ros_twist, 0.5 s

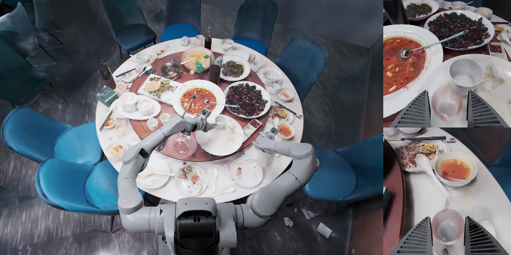R 580 -528 66, 41 -45 -79, -73 -68 1, 60. L 650 -119 201, 52 -42 -74, -62 -78 0, 68. Camera -164 17 1430, 54 -1 -84, -3 -100 0

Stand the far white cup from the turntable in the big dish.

right_twist: {linear: {x: 0.023, y: 0.029, z: 0.245}, angular: {x: 0.00, y: 0.01, z: 0.54}}
right_gripper: {position: 0.054}
left_twist: {linear: {x: 0.024, y: 0.137, z: 0.137}, angular: {x: 0.02, y: 0.05, z: 0.11}}
left_gripper: {position: 0.078}
